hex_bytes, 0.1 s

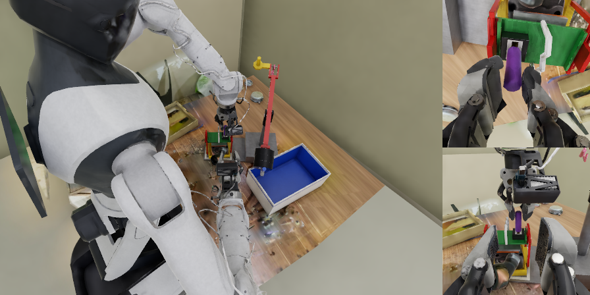R 29 691 469, -4 -24 97, 100 0 4, 41. L 22 761 657, 0 100 0, -99 0 -16, 18. Camera 919, 0 81 58, 100 0 0

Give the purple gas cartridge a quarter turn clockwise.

800800800800800800A66800800800800800800FFF
